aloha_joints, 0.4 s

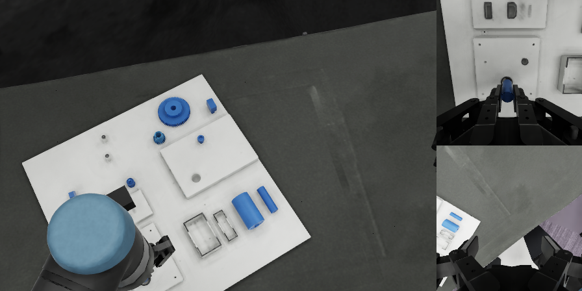R joints -204 -118 116 -89 -91 17, 325 -254 320, 1 -2 -100, -66 -75 0, 85. L joints -215 -94 139 -135 -90 -52, 363 158 72, 0 0 -100, 28 -96 0, 15. Camera 239 64 777, 39 -10 -91, -24 -97 0
[-3.756, -1.636, 2.423, -2.358, -1.570, -0.901, 0.18, -3.569, -2.055, 2.016, -1.546, -1.584, 0.302, 1.00]

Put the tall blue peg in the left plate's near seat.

[-3.755, -1.621, 2.430, -2.378, -1.570, -0.900, 0.00, -3.569, -2.055, 2.016, -1.546, -1.584, 0.302, 1.00]
